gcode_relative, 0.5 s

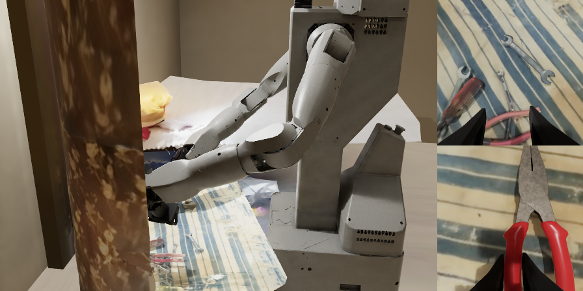R 635 76 38, 48 28 -83, 49 -87 -1, 17. L 507 411 134, -16 -59 -79, -96 27 0, 41. Camera 143 1790 923, 13 -93 -34, -99 -14 0

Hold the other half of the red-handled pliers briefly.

T1 G91 G1 X0.0 Y-0.6 Z-16.7 A0.1 B0.0 C0.1 S0.0
T2 G91 G1 X0.0 Y0.0 Z0.0 A0.0 B0.0 C0.0 S41.9
